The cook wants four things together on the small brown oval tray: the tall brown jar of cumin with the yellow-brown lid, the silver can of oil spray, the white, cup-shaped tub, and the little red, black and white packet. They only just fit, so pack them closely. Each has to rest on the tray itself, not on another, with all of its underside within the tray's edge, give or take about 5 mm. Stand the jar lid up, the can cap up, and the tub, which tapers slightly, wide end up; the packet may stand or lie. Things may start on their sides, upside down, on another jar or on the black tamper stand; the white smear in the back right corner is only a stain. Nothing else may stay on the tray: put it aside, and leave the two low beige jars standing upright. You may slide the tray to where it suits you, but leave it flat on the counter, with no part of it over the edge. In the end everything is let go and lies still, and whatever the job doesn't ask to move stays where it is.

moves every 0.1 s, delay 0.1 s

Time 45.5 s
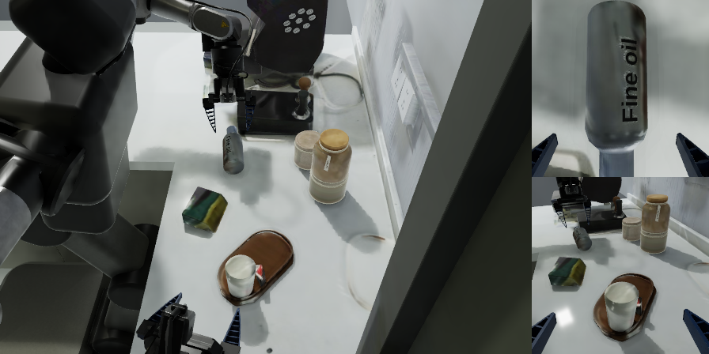C546 R474678343527526593596500472100e412615300 L474714500504587450400500491089e411635546

L502511492
L502512491
L502510493
L501510493
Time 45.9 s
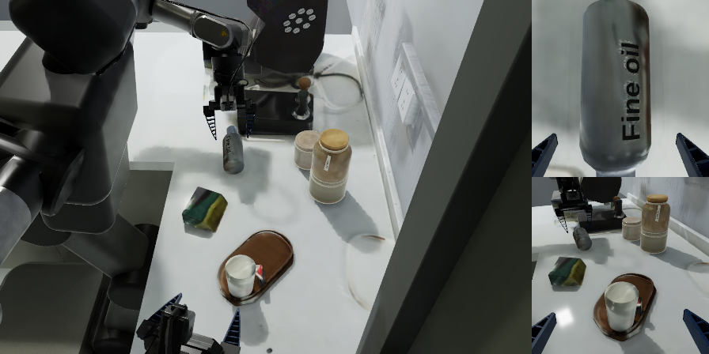C546 R474678343527526593596500472100e412615300 L474719497504587450400500491089e412638545

L502512493
L501508494
L502506495
L502508495
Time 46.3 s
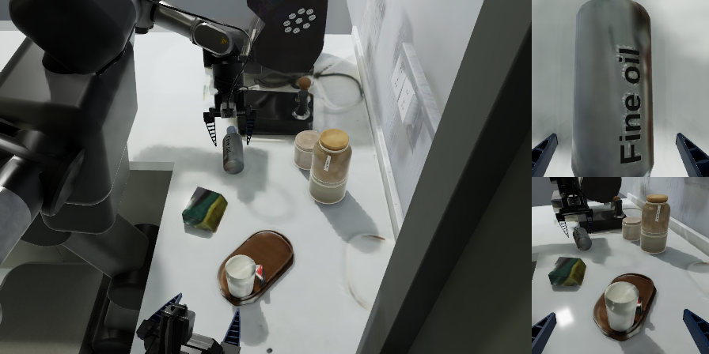C546 R474678343527526593596500472100e412615300 L474723494504587450400500491089e413641544

L501506496500501500460
L501502499500500500460
L502500500500500500464
L501500500500500500480
